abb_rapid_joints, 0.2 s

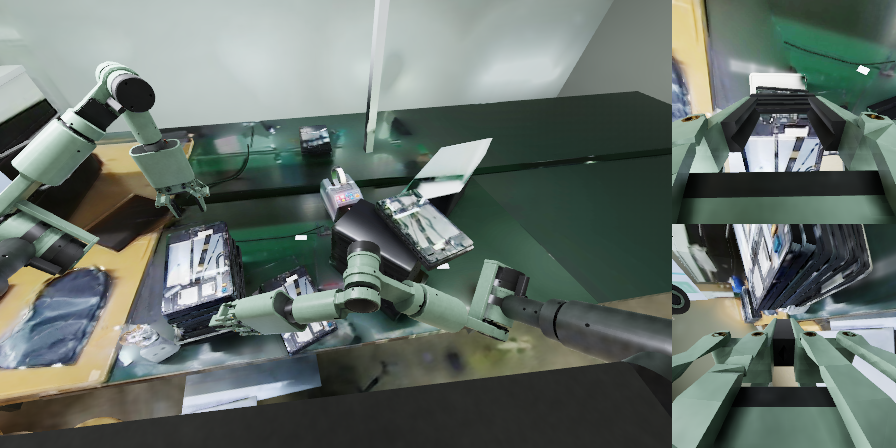R joints 135 -100 -135 -96 34 63 94, 352 215 256, 20 83 -52, -14 -50 -85, 0. L joints 22 71 -54 -73 -59 116 -64, 662 338 290, 0 0 -100, 25 -97 0, 51. Torso joints 669. Base. Head -6 48. Camera 105 -4 810, 66 -7 -75, -10 -99 0
T_ROB_R: MoveAbsJ [135.4,-100.4,-134.6,-96.3,33.5,62.6,93.9], vmax, fine, tool0;
T_ROB_R: g_MoveTo 0.0;
T_ROB_L: MoveAbsJ [21.7,71.0,-54.1,-73.2,-58.5,115.6,-64.1], vmax, fine, tool0;
T_ROB_L: g_MoveTo 50.6;
Set_torso [668.5];
Set_base [0.0,0.0,0.0];
Set_head [-6.0,47.8];

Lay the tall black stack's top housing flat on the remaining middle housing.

T_ROB_R: MoveAbsJ [137.7,-95.2,-130.9,-102.0,41.7,68.8,92.8], vmax, fine, tool0;
T_ROB_R: g_MoveTo 12.8;
T_ROB_L: MoveAbsJ [20.6,69.3,-56.2,-77.5,-61.0,120.2,-66.5], vmax, fine, tool0;
T_ROB_L: g_MoveTo 50.8;
